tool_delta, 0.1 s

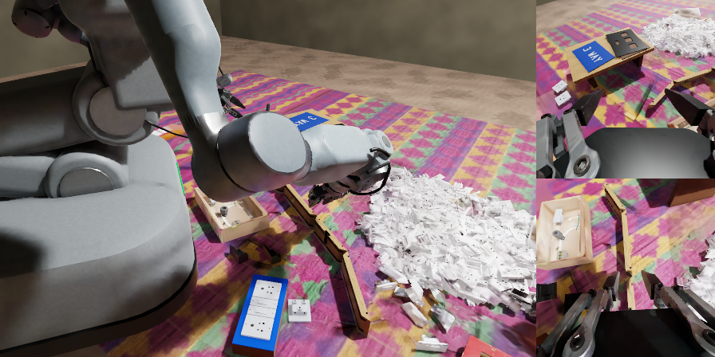R 137 564 805, -20 81 55, 94 -1 35, 41. L -77 445 1174, 80 60 7, 6 3 -100, 101. Camera 663, 0 51 86, 100 0 0

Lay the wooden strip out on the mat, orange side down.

R500503506501499499499
